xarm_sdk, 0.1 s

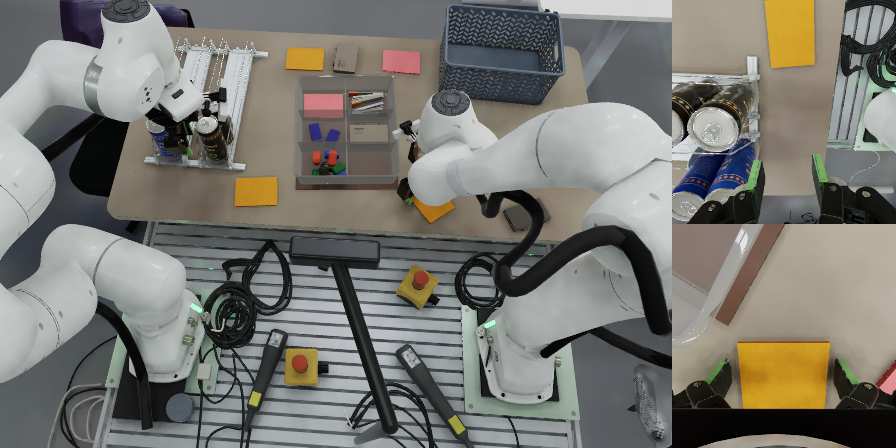R 305 -186 2, -1 0 -100, 60 -80 0, 88. L 290 337 190, 0 0 -100, -99 -11 0, 46. Camera -281 -1 1082, 41 2 -91, 6 -100 1
right.set_servo_cartesian([305.3, -185.9, 1.9, -180.0, 0.4, 36.7])
right.set_gripper_position(850)
left.set_servo_cartesian([290.4, 337.4, 190.0, 179.9, 0.0, -83.7])
left.set_gripper_position(442)

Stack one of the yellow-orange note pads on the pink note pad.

right.set_servo_cartesian([305.5, -185.5, 2.2, -180.3, 0.0, 36.7])
right.set_gripper_position(627)
left.set_servo_cartesian([290.5, 337.3, 190.2, 179.9, 0.0, -83.7])
